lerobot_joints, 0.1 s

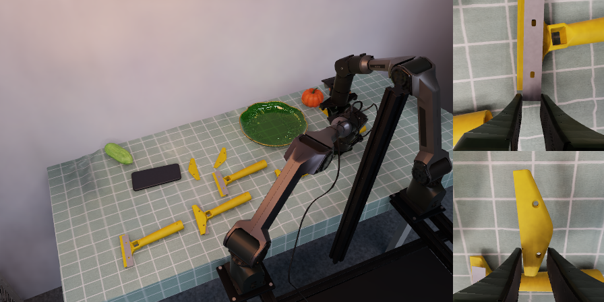R joints 3 118 -82 -1 57 5, 397 -268 56, 1 -1 -100, -1 -100 1, 24. L joints -65 144 -123 12 61 -63, 262 -182 27, 26 -11 -96, -15 -99 7, 17. Camera -459 557 1016, 64 -29 -71, -42 -91 0
{"right_j1.pos": 3.4, "right_j2.pos": 117.9, "right_j3.pos": -81.6, "right_j4.pos": -0.7, "right_j5.pos": 57.1, "right_j6.pos": 5.1, "right_grip.pos": 24, "left_j1.pos": -65.2, "left_j2.pos": 143.6, "left_j3.pos": -123.1, "left_j4.pos": 11.9, "left_j5.pos": 60.9, "left_j6.pos": -63.3, "left_grip.pos": 17}

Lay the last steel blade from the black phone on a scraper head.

{"right_j1.pos": 3.4, "right_j2.pos": 117.9, "right_j3.pos": -81.6, "right_j4.pos": -0.7, "right_j5.pos": 57.1, "right_j6.pos": 5.1, "right_grip.pos": 20, "left_j1.pos": -65.2, "left_j2.pos": 144.2, "left_j3.pos": -122.5, "left_j4.pos": 12.9, "left_j5.pos": 58.8, "left_j6.pos": -64.5, "left_grip.pos": 12}
